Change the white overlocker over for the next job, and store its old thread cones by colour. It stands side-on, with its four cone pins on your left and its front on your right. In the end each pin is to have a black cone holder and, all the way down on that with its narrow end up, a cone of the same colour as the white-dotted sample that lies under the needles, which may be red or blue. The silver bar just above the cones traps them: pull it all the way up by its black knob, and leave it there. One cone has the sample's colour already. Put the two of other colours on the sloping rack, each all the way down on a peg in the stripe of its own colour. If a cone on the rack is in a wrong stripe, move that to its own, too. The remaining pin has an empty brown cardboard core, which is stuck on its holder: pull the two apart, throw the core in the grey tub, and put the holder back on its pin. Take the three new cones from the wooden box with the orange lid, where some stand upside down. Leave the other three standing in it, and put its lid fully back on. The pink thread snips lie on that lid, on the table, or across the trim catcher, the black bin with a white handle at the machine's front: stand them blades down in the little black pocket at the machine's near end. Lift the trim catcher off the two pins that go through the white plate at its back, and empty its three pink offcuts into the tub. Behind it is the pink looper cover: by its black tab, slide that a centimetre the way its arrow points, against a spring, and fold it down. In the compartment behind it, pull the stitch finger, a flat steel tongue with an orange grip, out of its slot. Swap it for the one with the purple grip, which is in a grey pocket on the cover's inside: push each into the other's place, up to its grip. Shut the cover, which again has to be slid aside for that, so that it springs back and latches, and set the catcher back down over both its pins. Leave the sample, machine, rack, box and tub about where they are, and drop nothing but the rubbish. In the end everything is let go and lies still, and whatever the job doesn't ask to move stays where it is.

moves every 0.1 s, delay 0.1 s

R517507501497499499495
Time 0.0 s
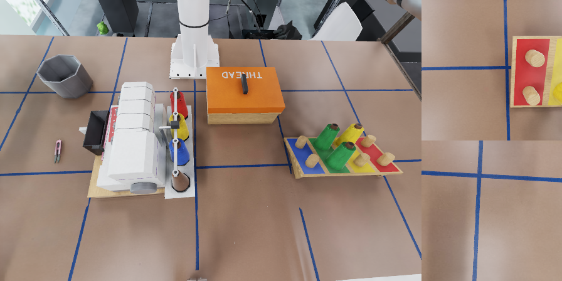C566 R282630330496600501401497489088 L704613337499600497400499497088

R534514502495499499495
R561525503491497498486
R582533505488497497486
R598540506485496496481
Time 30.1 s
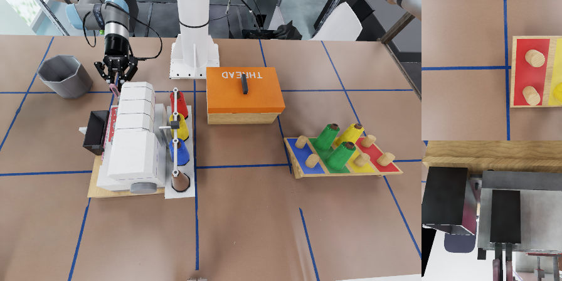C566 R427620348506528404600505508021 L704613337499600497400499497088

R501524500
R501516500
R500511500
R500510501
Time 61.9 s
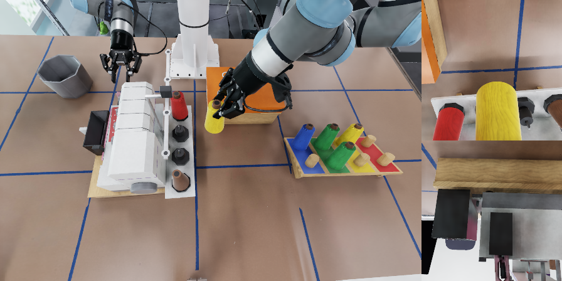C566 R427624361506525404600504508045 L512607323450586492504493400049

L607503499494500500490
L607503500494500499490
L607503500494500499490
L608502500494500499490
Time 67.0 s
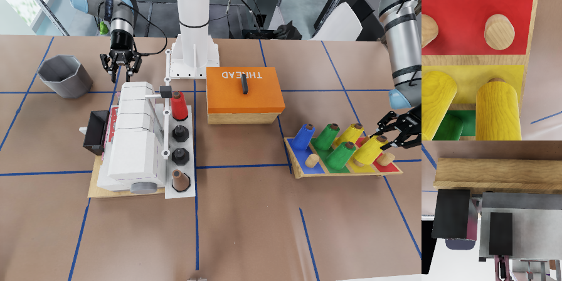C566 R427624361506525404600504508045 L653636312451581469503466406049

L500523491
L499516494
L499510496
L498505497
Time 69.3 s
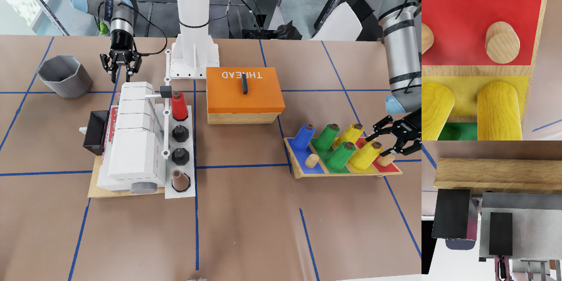C566 R427624361506525404600504508045 L655640311451581469504466406070

L444465497504499500500
L420475490505499500500
L404486484506499501500
L394492481506499501500
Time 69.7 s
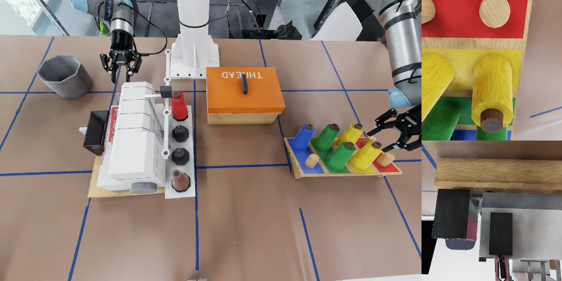C566 R427624361506525404600504508045 L645632310451582471504469405070

L388495478507499501500
L386496477507499501500
L385497477507499500500
L384497477507500500500
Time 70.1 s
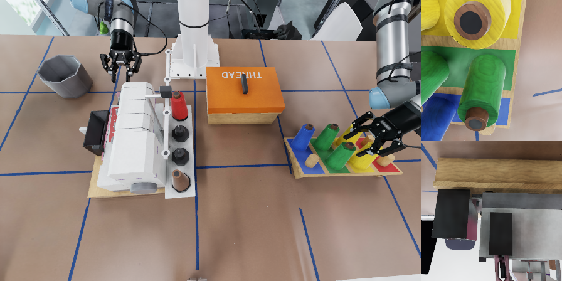C566 R427624361506525404600504508045 L619631305451584475505475403070

L384498477506500500500
L384498478506500500500
L384498478506499501500
L384497478507499501500
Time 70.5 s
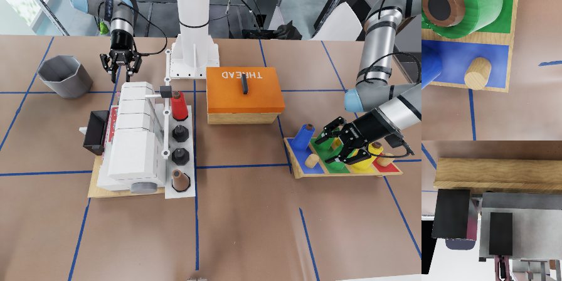C566 R427624361506525404600504508045 L592630300451585480506480402070

L384497478507499501500
L384498477507499500500
L384498477507499500500
L384498477507499500500
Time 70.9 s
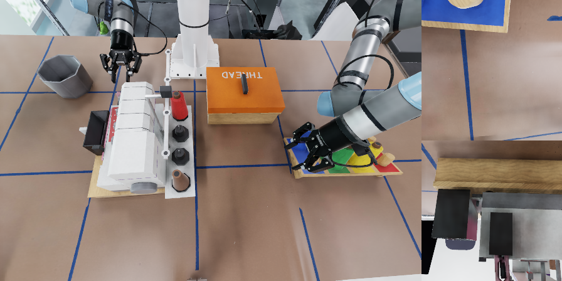C566 R427624361506525404600504508045 L565630294451586484507486401070

L384498477507499500500
L384498478507499501500
L384498478507499501500
L384497478507499501500
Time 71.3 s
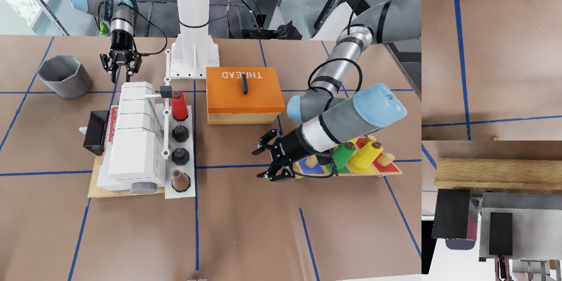C566 R427624361506525404600504508045 L537630288451586489508492401070

L389497479506499501500
L393497480506500500500
L410497483505500500500
L426498487504500500500
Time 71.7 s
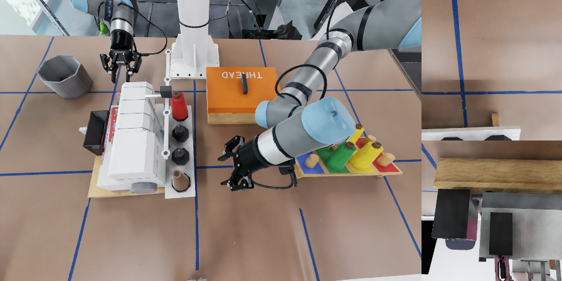C566 R427624361506525404600504508045 L511629283450587493509497400070

L449498492
L468498495
L482498498
L490499499
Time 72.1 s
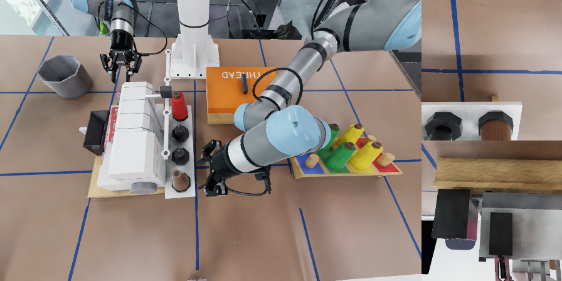C566 R427624361506525404600504508045 L498629280450587495509500400070

L494499500
L496499501
L497499501
L498499501
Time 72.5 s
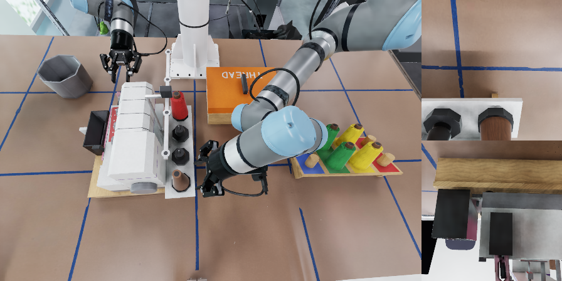C566 R427624361506525404600504508045 L496629280450587496509500400070

hold
hold
hold
hold
hold
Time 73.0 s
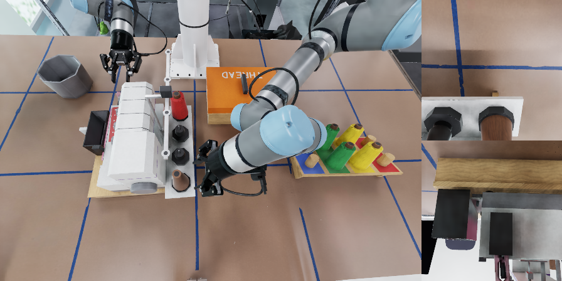C566 R427624361506525404600504508045 L495629280450587496508500400070

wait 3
L493515499
L484530498
L477541497
L472546497
L474542498
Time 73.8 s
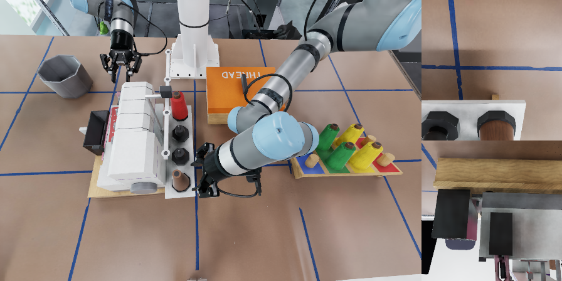C566 R427624361506525404600504508045 L493634280450587496509500400070

L476538499
L479532499
L481529499
L486521499
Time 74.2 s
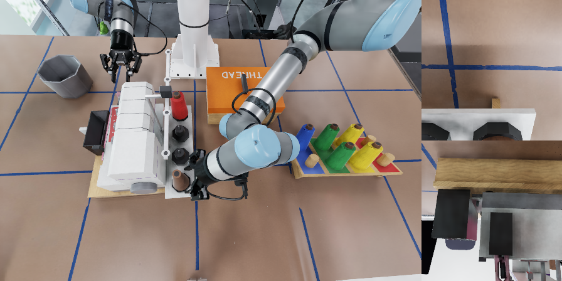C566 R427624361506525404600504508045 L487644279450587496509500400070

L490513500
L494507500
L496503500
L497501500
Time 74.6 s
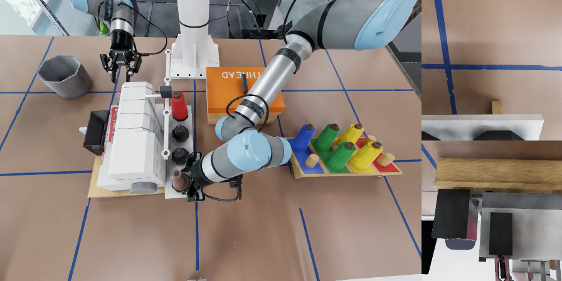C566 R427624361506525404600504508045 L485648279450587496509500400070

L498500500
L498500500
hold
hold
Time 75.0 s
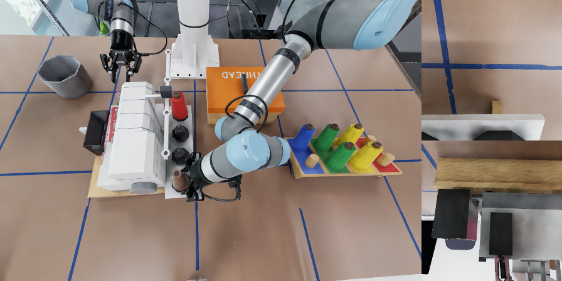C566 R427624361506525404600504508045 L484649279450587496509500400070

L499499500
hold
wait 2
L499499500500500500460
L499499500500500500460
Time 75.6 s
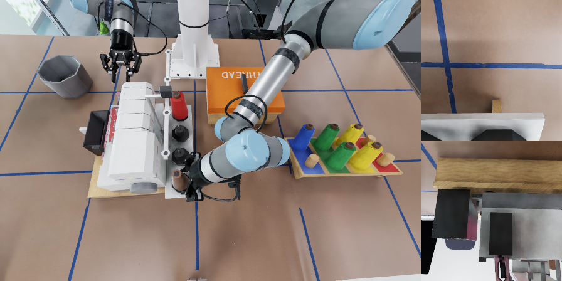C566 R427624361506525404600504508045 L484648279450587496509500400070

L500500500500500500460
hold
L500500500500500500460
L500500500500500500460
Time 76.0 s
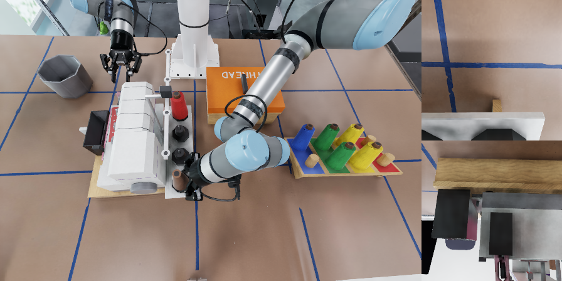C566 R427624361506525404600504508045 L484648279450587496509500400060

L500500500500500500460
hold
R505497499500497506500 L500495500
R510495499501494512500 L500490500
R516491498502490520500 L500485500
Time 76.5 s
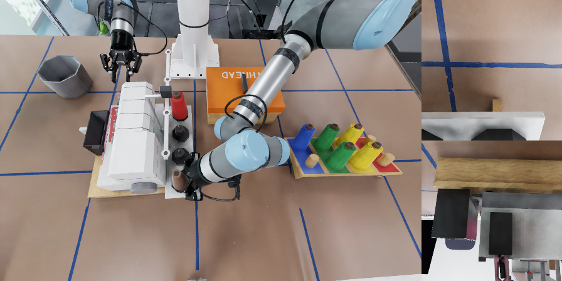C566 R427623361507526404599506509045 L484648279450587496509500400060

R520489497503486526500 L500481500
R525486496503483531500 L500479500
R529484496503480535500 L501478500
R534481496503476540500 L501478500
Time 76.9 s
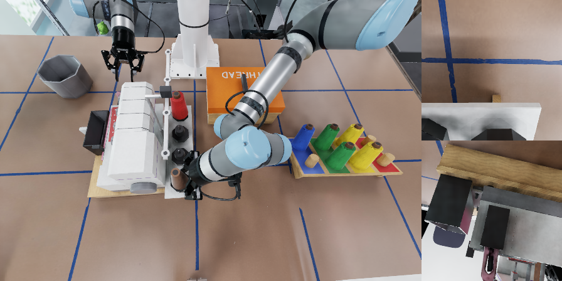C566 R432621361511530405595524519045 L484644279451587496509500400060

R538479495503473544500 L501477500
R542477495503470548500 L501478500
R545476495503467551500 L501478500
R547473495502465552500 L501478500
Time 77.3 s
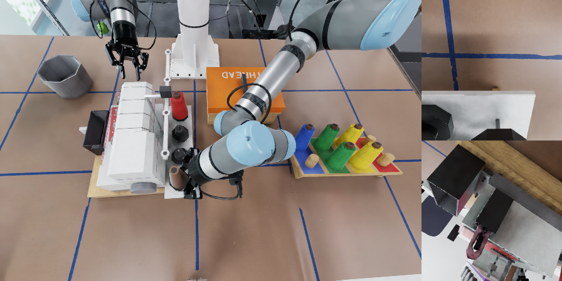C566 R439617360518537409577552537045 L484639279450587496509500400060

R548472495501463551500 L501478500
R547472495499462550500 L502478500
R546473495498461548500 L502478500
R545474495497460545500 L502477500
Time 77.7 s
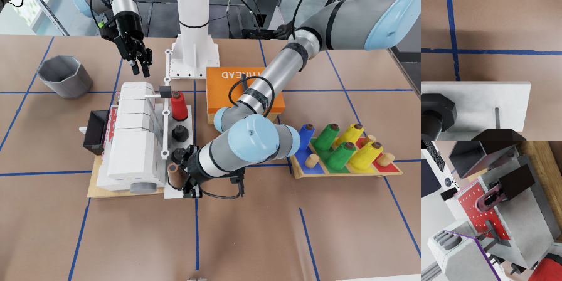C566 R451611359525548416535576555045 L483634279450587496509500400060

R545474496496459544500 L502476500
R544474496495458542500 L507474507
R544474496494457540500 L512472513500501500490
R544474496492455538500 L526476537500505500490
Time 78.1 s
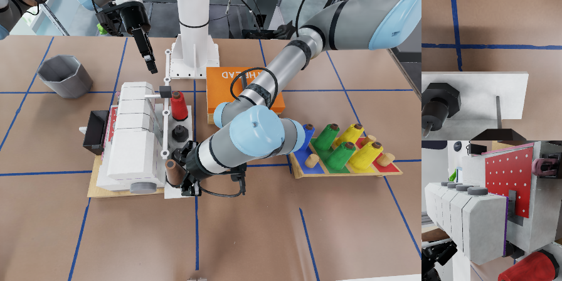C566 R461606358533557425485582556045 L483628280450587496508500400060

R544473495491454537500 L538481559500507500490
R544473495489453535500 L549486578500510500490
R544473495488452533500 L557489592500511500490
R544475495487451531500 L560491601500513500490
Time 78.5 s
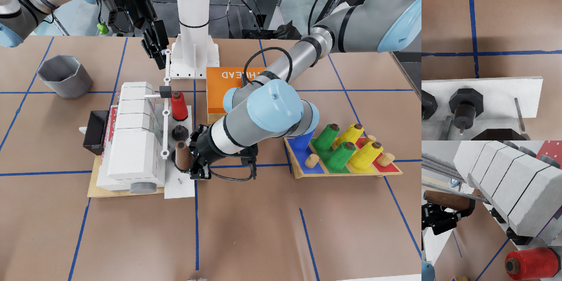C566 R472599357540564435442573536045 L491622291450586498503500400060

R544475495486450530500 L562492606500513500490
R544475496484450528500 L563492607500513499490
R544475496483449526500 L563492608500513499490
R544474496481449524500 L561493605500513499490
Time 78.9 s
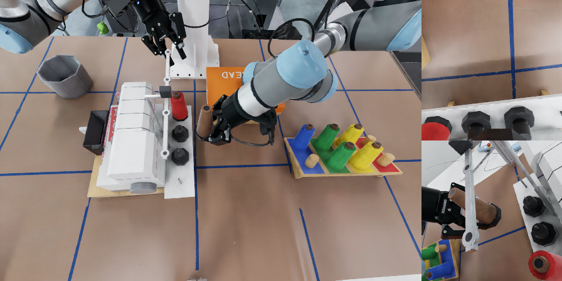C566 R483594356548569446418557499045 L505620316450587503492499400060

R544474495480448522500 L560493601500513500490
R544474495479448520500 L550494585500511500490
R545474495479448519500 L542495570501509500490
R545474495478448517500 L529496547501506500490
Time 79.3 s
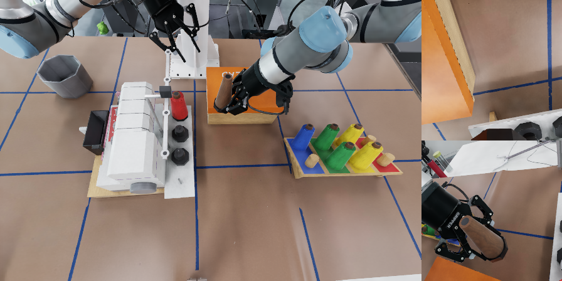C566 R493588355556571458418537456045 L518619340451587508482499402060

R544474495478447516500 L518498529501503500490
R541476496479450514500 L510499516
R538477496480453512500 L506500508
R531481496483462509500 L503501504
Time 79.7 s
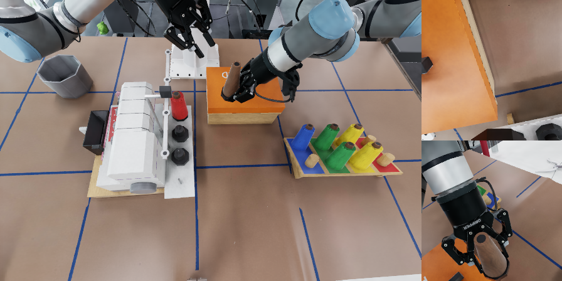C566 R504582354561573470442516420045 L523618348451587511478500402060

R525484497486469507500 L502501502
R517489497491480505500 L502501501
R510493498494488503500
R505496498497494502500
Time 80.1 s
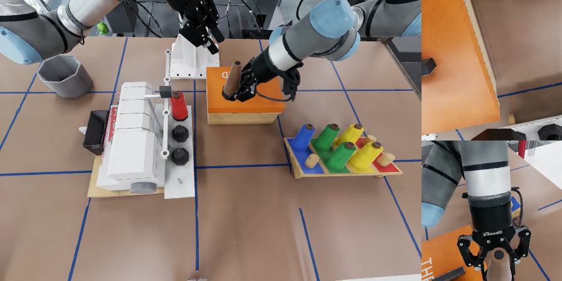C566 R510578354564574479466502406045 L524618349451587511478500402060

R503498499499497501500
R501499499
hold
hold
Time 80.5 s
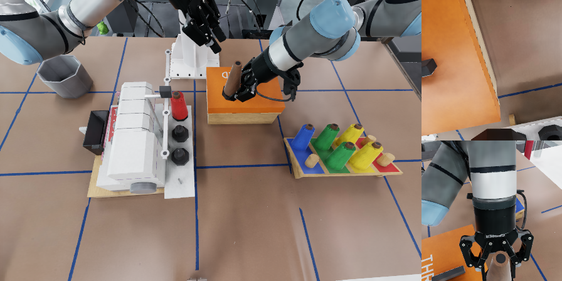C566 R511578353563575480470501405045 L524618349451587511478500402060

hold
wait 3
R509509497
R518518493
R528527490
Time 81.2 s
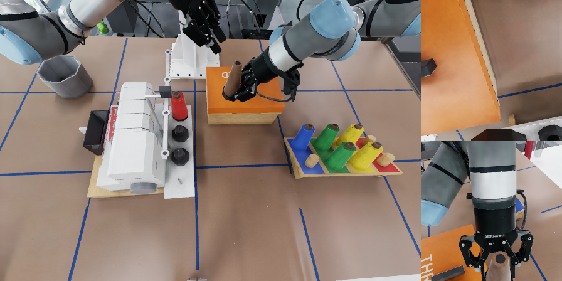C566 R512578353563575480470500405045 L524618349451587511478500402060

R535534489500500499500
R535535490
R533534491
R529530493
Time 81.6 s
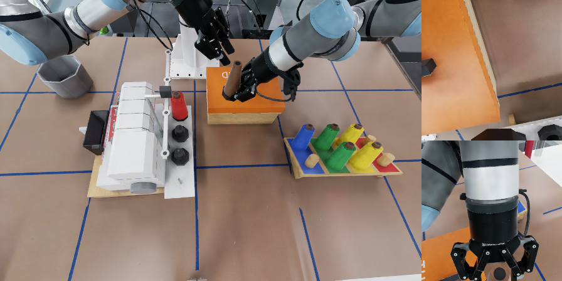C566 R519585350564575480470500405045 L524618349451587511478500402060

R525527494
R518519497
R512513499
R507507500501500499460
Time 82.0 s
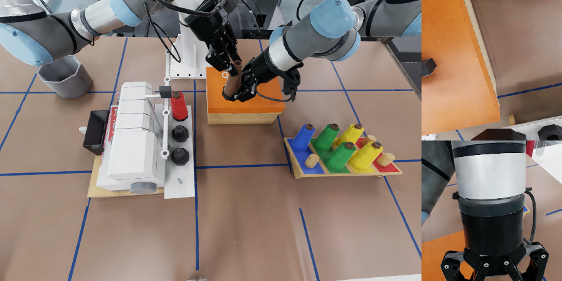C566 R525592348564574480470501405045 L524618349451587511478500402060

R504504501501500499460
R502502501501500499460
R501501502
R500500502500500500467
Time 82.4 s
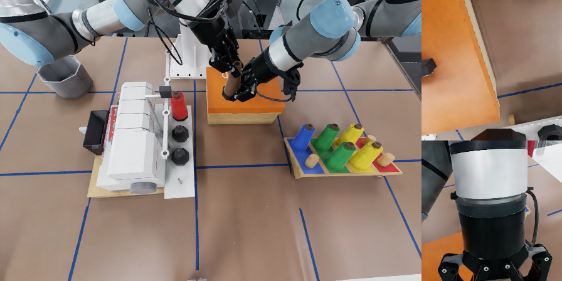C566 R526593348564574480469501405032 L524618349451587511478500402060

R500500502500500500469
R500500502500500500469
R500500501500500501469
hold
R499495501
R499490500
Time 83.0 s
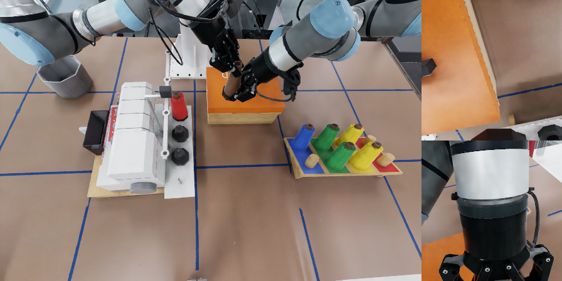C566 R526593348564574480469501405032 L524618349451587511478500402060

R499479500
R499469500
R499460499
R499455499
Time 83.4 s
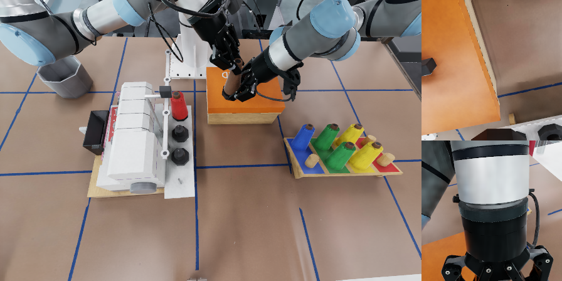C566 R526590348564575481469502405031 L524618349451586511478500402060

R499465498
R499475498
R498484498
R498490498
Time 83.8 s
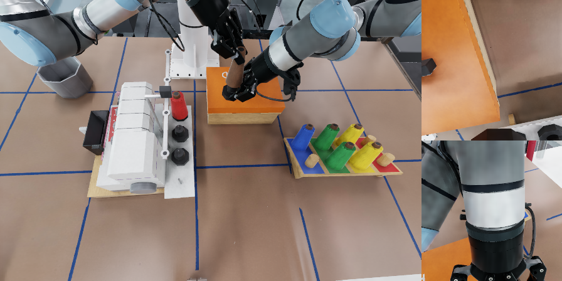C566 R527582349564575481470502405031 L524618349451587511478500402060

R498494498
R499496498
R499498498
hold
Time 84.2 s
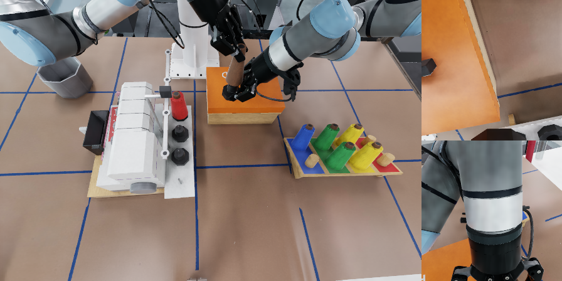C566 R526580348564575481470501405031 L524618349451587511478500402060

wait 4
R482502506500499502490 L491502485500498500490
R464503511501499505490 L483504469500496500490
R437505518502498509490 L470505445499493500490
R416505524502498512490 L460507425499491500490
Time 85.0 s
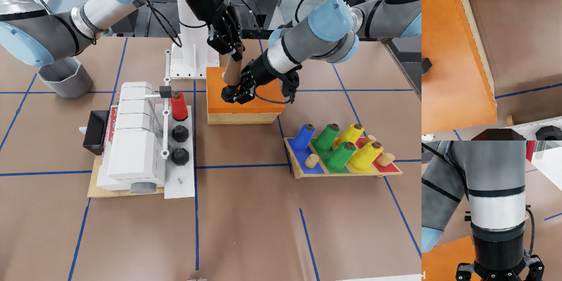C566 R523580349563575481470501405031 L523619346451587511480501402060

R401507528502497514490 L453508410499489500490
R391508531503497515490 L449508402499488500490
R387510533503497516490 L447508397499488500490
R385512534503497516490 L445508395500487500490
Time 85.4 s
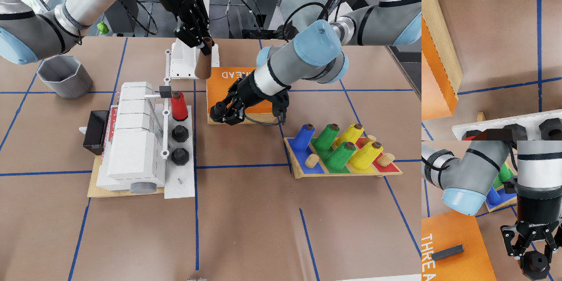C566 R501581355555582483472499404031 L512621327451587506488500401060

R384514534503497516490 L445508395500487500490
R384516534503497516490 L445508395500487500490
R384518534503497516490 L447508402499488500490
R384520534503497516490 L449508409499489500490
